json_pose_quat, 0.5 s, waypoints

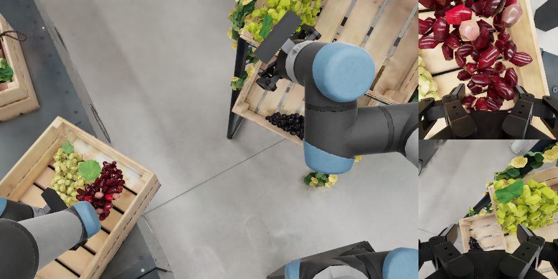R 491 -298 984, 65 -21 -73, 24 -86 45, 85. L 466 312 610, -16 -26 -95, -94 -27 23, 65. Camera 168 49 1566, 35 -19 -92, -49 -87 0
{"right": {"position": [0.491, -0.298, 0.984], "rotation": [0.181, 0.911, 0.194, 0.316], "gripper": 0.085}, "left": {"position": [0.466, 0.312, 0.610], "rotation": [0.155, 0.796, -0.585, 0.015], "gripper": 0.065}}

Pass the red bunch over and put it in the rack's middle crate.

{"right": {"position": [0.526, -0.196, 0.926], "rotation": [0.037, 0.881, 0.393, 0.262]}, "left": {"position": [0.515, 0.183, 0.738], "rotation": [0.165, 0.695, -0.700, -0.021], "gripper": 0.026}}
